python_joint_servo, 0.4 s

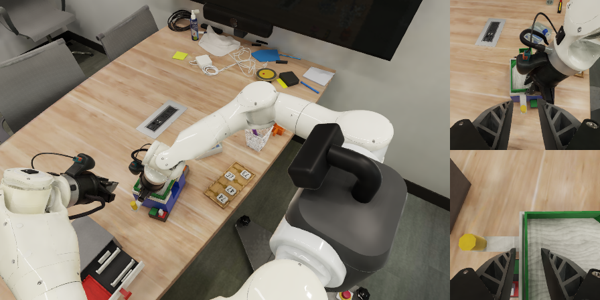R joints -10 -78 -7 -76 133 28 -60, 519 58 118, 43 10 -90, 25 -97 1, 25. L joints -2 -36 -5 -77 -43 29 -71, 508 160 311, 13 -64 -76, -98 -18 -1, 27. Camera 31 322 956, 34 -52 -78, -83 -56 1
right.servo_j([-0.167, -1.369, -0.128, -1.332, 2.329, 0.483, -1.049])
right.gripper.move(0.025)
left.servo_j([-0.040, -0.621, -0.083, -1.342, -0.743, 0.504, -1.237])
left.gripper.move(0.027)

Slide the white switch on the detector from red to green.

right.servo_j([-0.091, -1.225, -0.099, -1.571, 2.342, 0.493, -1.105])
right.gripper.move(0.026)
left.servo_j([0.143, -0.492, -0.098, -1.553, -0.846, 0.463, -0.979])
left.gripper.move(0.015)
